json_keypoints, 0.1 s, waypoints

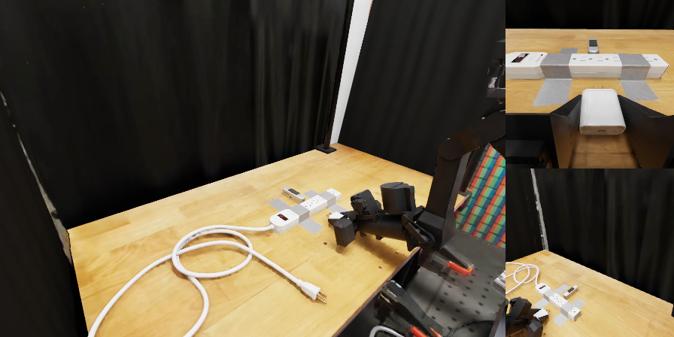R 429 -33 17, 91 -1 -41, -1 -100 0, 38. Camera 135 536 460, 69 -58 -44, -63 -77 3
{"arm": {"points": [319.3, -32.0, 66.7, 428.9, -4.0, 17.3, 428.3, -62.4, 17.3]}}

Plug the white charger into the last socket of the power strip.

{"arm": {"points": [319.1, -31.8, 66.8, 428.7, -23.0, 17.7, 428.5, -43.0, 17.6]}}
